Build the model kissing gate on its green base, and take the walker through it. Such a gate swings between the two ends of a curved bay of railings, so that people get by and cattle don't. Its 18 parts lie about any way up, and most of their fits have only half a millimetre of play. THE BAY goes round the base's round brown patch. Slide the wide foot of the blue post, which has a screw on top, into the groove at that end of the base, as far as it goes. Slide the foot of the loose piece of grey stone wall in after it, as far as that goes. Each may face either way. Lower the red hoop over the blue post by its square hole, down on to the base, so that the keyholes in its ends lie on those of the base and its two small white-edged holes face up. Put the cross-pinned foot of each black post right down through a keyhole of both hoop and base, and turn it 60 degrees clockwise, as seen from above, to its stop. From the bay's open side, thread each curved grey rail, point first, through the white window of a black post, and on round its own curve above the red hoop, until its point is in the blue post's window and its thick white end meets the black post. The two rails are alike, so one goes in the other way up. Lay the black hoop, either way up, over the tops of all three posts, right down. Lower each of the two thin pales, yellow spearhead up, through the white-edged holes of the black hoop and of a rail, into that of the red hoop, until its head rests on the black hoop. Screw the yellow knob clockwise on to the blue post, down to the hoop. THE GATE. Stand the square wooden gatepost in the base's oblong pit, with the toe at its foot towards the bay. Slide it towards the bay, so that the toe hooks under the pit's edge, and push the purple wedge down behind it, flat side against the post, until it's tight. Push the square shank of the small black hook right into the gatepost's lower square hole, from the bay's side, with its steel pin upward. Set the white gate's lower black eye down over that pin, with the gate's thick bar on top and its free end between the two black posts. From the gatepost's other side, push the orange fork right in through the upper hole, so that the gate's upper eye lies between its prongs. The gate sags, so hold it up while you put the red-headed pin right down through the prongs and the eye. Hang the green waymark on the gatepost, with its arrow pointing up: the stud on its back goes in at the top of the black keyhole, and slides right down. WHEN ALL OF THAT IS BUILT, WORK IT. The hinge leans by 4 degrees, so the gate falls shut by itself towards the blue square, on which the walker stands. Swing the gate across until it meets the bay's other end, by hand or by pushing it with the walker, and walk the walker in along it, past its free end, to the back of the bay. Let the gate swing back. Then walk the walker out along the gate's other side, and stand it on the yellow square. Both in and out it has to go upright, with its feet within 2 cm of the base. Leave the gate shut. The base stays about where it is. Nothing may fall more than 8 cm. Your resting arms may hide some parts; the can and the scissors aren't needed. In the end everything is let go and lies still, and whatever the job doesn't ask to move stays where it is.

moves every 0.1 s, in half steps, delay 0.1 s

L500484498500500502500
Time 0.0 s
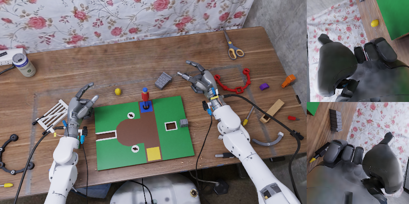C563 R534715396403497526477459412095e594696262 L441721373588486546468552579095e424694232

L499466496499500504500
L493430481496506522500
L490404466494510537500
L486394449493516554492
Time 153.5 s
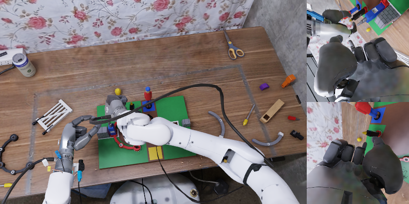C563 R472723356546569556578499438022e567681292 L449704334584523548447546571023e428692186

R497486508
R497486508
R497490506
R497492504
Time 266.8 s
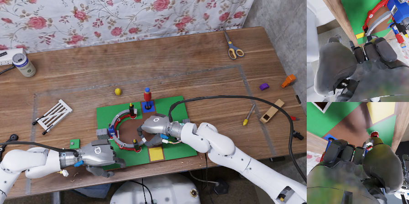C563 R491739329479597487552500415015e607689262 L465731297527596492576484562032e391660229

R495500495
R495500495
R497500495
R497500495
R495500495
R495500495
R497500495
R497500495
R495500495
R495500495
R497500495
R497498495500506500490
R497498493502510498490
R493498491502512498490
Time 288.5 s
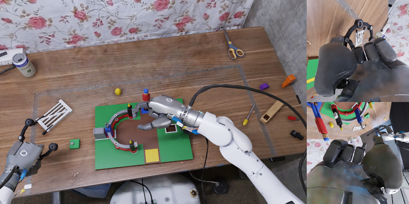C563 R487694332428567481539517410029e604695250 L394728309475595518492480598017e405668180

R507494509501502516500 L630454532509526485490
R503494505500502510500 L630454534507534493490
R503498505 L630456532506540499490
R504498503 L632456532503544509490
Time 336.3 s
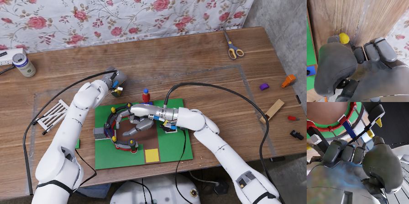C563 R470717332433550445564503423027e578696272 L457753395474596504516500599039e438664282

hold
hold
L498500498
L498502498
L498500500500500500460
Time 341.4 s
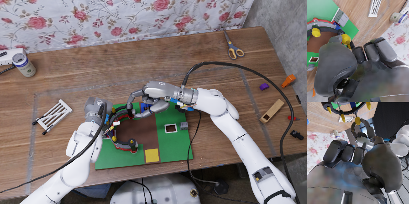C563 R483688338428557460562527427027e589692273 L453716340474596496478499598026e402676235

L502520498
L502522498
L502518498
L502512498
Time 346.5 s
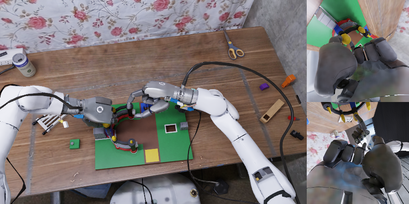C563 R483688338428557460562527427027e589692273 L452721340494597525595498531032e401649264

L504496501
L506492503
L506494503
L504494503
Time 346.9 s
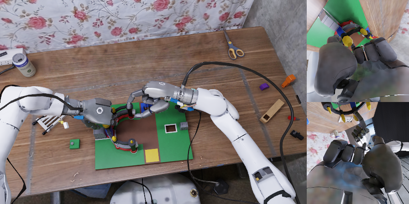C563 R483688338428557460562527427027e589692273 L452722339493597524595499531040e400649264

L502496502502488500500
L502496502502476500500
L494500501500456502500
L494500501500442502500e459512416
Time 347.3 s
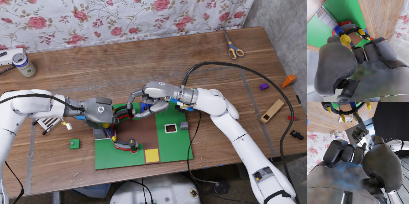C563 R483688338428557460562527427027e589692273 L453721340490597524590499543040e398651259

L492500499499434504500e455502403
L493508491497438506500
L509510483498440502500
L508504487500438500500
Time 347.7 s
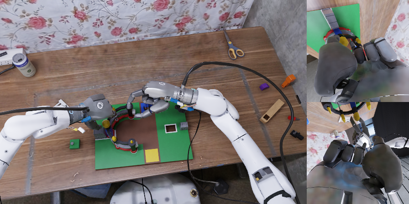C563 R483688338428557460562527427027e589692273 L451720342479597516560500580040e391652243

L511504486500440500500
L510502488500440500500
L512502488498438498500
L514500490500438498500e532576501
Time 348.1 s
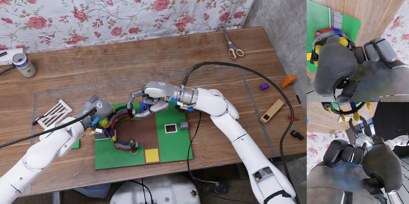C563 R483688338428557460562527427027e589692273 L450720341473596505517500598040e390656234

L516502489500438498500e548590516
L516504489499438496500
L516506490499448496500
L515508492499456496500
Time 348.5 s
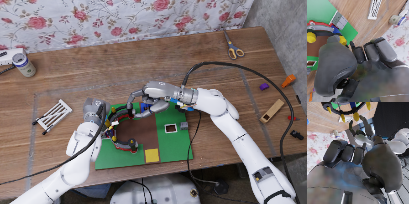C563 R483688338428557460562527427027e589692273 L451719341473596494472499596040e399671238

L507510495496468497500
L507510495496480497500
L500506498498490500500
L500504498
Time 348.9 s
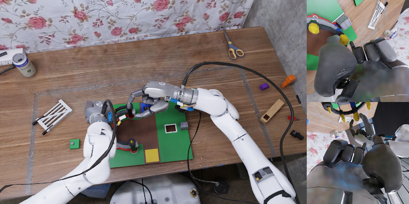C563 R483688338428557460562527427027e589692273 L452720340477597488453500588040e407678244

L498504500500498500460
L500502500500500500460
L500502500500500500476
L498502500500500502476
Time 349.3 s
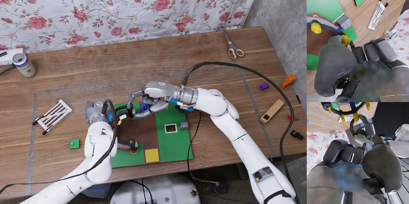C563 R483688338428557460562527427027e589692273 L452720340477597488452500588028e408678245

L498502498500500502476
hold
hold
hold
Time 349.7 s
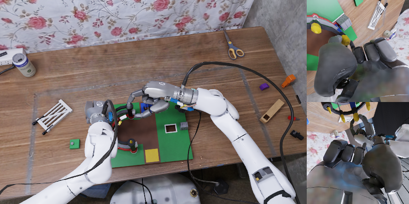C563 R483688338428557460562527427027e589692273 L452720340477596488452500588028e408679245

hold
L500502500500508500490
L500504500500516500490
L498502500500532500490
L498504500500544500490
L496502497500550500490
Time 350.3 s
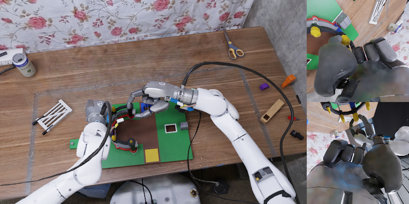C563 R483688338428557460562527427027e589692273 L452720340476597491464500593028e403675242

L496502497500552500490
L496502497500552502490
L496504497498552502490
L494504499498552500490
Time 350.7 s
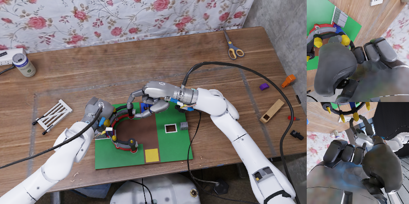C563 R483688338428557460562527427027e589692273 L453720340474597502506499600028e392660234

L494504499498550500490
L492504501500550502490
L492504501500550502490
L492506501498552502490
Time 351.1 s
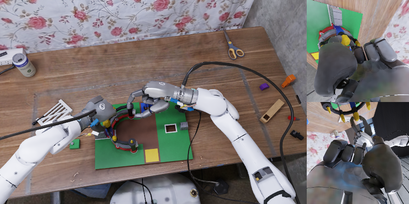C563 R483688338428557460562527427027e589692273 L453720340477597512543499590028e390654236

L492506501498552502490e519512554
L492506501498550500490e524512563
L492506501498550500490
L492504501498548502490
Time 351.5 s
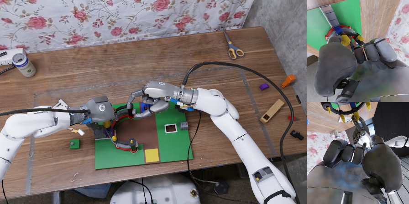C563 R483688338428557460562527427027e589692273 L453721340482596520571499570028e393655245

L492504501498546502490
L492504501498538502490
L492504501495530503490
L494504501497522504490e510460538
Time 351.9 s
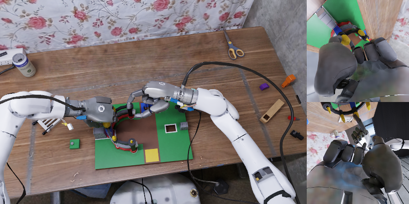C563 R483688338428557460562527427027e589692273 L453721341491597524592499540028e399652260

L494506499498512502490e500462522
L492508497500506502490
L492506499
L494506499
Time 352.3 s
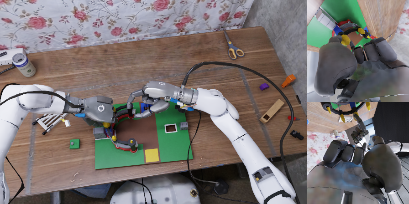C563 R483688338428557460562527427027e589692273 L453721341493597524595499532028e401647265

L494506499
L494506499
L494506499
L494504499
L496504497
L496504497
L496504499
L496504499
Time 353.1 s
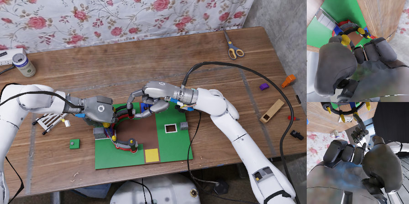C563 R483688338428557460562527427027e589692273 L453721341493597525595499532028e400647265

L496504499
L496504499
L496504497
L496504497
L496504499500500502519
L496504497500500502519
L496504497500500502516
L512490500
L512490502
